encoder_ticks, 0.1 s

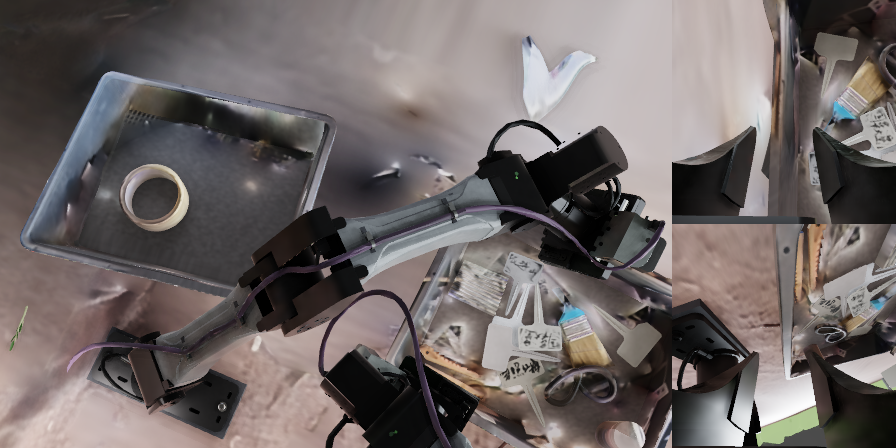R joints 68 68 44 -70 20 -11, 103 -145 118, 29 -19 -94, 94 -14 32, 52. L joints -44 137 121 -30 35 42, 384 -240 131, 1 -80 -60, -98 10 -15, 57. Camera 53 -5 1076, 23 10 -97, 39 -92 0
2822,2821,2548,1249,2275,1921,52,1552,3606,3421,1702,2445,2529,57

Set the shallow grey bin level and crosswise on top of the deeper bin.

2823,2817,2546,1232,2279,1915,51,1551,3609,3428,1705,2457,2537,57
